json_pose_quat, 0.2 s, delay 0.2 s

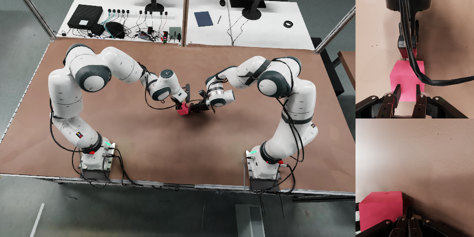R 308 -41 12, -1 77 -64, 1 -64 -77, 0. L 306 13 75, 0 -25 -97, -100 -1 0, 30. Camera -315 26 1154, 44 0 -90, 5 -100 2
{"right": {"position": [0.308, -0.041, 0.012], "rotation": [0.424, -0.906, -0.008, 0.001], "gripper": 0.000}, "left": {"position": [0.306, 0.013, 0.075], "rotation": [0.088, 0.705, -0.698, 0.088], "gripper": 0.030}}

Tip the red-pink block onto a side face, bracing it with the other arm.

{"right": {"position": [0.307, -0.059, 0.013], "rotation": [0.423, -0.906, -0.007, 0.004]}, "left": {"position": [0.304, 0.033, 0.122], "rotation": [0.093, 0.705, -0.697, 0.090], "gripper": 0.060}}
